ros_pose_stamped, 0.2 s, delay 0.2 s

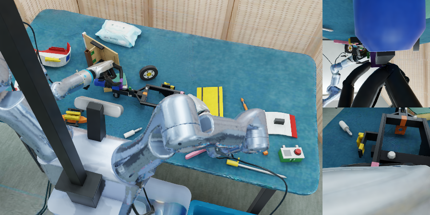R 373 -143 36, -17 87 -46, 98 19 1, 4, tips -3 102 102, -23 108 135, -25 80 84, -39 82 69, -57 80 62. L 409 90 105, 10 -91 -40, 99 11 1, 19, tips 24 95 111, 55 111 138, 46 80 85, 53 84 62, 67 80 48. Camera -353 -277 1058, 57 15 -80, 27 -96 1
right_pose: {position: {x: 0.3734, y: -0.1429, z: 0.0361}, orientation: {x: -0.540, y: -0.660, z: -0.333, w: 0.401}}
right_gripper: {position: 0.0040}
right_thumb: {thumb_x: -0.0029, thumb_y: 0.1016, thumb_z: 0.1016}
right_index: {index_x: -0.0234, index_y: 0.1075, index_z: 0.1353}
right_middle: {middle_x: -0.0246, middle_y: 0.0805, middle_z: 0.0836}
right_ring: {ring_x: -0.0392, ring_y: 0.0820, ring_z: 0.0691}
right_little: {little_x: -0.0567, little_y: 0.0800, little_z: 0.0616}
left_pose: {position: {x: 0.4090, y: 0.0900, z: 0.1048}, orientation: {x: 0.563, y: 0.621, z: -0.360, w: 0.410}}
left_gripper: {position: 0.0186}
left_thumb: {thumb_x: 0.0243, thumb_y: 0.0948, thumb_z: 0.1106}
left_index: {index_x: 0.0550, index_y: 0.1111, index_z: 0.1377}
left_middle: {middle_x: 0.0462, middle_y: 0.0799, middle_z: 0.0847}
left_ring: {ring_x: 0.0531, ring_y: 0.0842, ring_z: 0.0618}
left_little: {little_x: 0.0668, little_y: 0.0802, little_z: 0.0483}

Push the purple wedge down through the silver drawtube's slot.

right_pose: {position: {x: 0.3734, y: -0.1429, z: 0.0361}, orientation: {x: -0.542, y: -0.660, z: -0.334, w: 0.400}}
right_gripper: {position: 0.0000}
right_thumb: {thumb_x: -0.0034, thumb_y: 0.1014, thumb_z: 0.1024}
right_index: {index_x: -0.0233, index_y: 0.1071, index_z: 0.1350}
left_pose: {position: {x: 0.4097, y: 0.0891, z: 0.0968}, orientation: {x: 0.570, y: 0.628, z: -0.349, w: 0.399}}
left_gripper: {position: 0.0000}
left_thumb: {thumb_x: 0.0245, thumb_y: 0.0947, thumb_z: 0.1110}
left_index: {index_x: 0.0549, index_y: 0.1104, index_z: 0.1374}
